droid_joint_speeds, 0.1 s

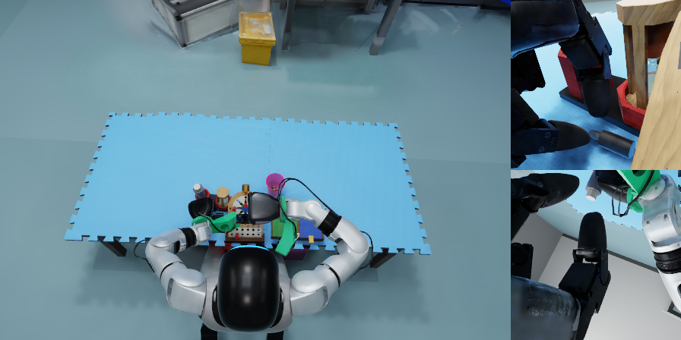R joints -55 -58 52 -16 -30 -35 -9, 232 2 239, 34 38 -86, -36 90 26, 20, tips 7 72 125, 4 102 118, -42 46 51. L joints -44 42 -83 10 -32 45 50, 337 138 23, 18 -19 -97, -98 -1 -18, 15, tips -4 -78 126, -5 -100 122, -46 -48 60. Camera -132 -2 1105, 52 -1 -85, 1 -100 2

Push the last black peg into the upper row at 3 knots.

[0.00, 0.00, 0.00, 0.00, 0.00, 0.00, 0.00, 0.72, 0.000, 0.000, 0.000, 0.000, 0.000, 0.000, 0.000, 0.000, 0.000, 0.00, -0.01, 0.00, 0.03, 0.02, -0.02, -0.03, 0.88, 0.000, 0.000, 0.000, 0.000, 0.000, 0.000, 0.000, 0.000, 0.000]
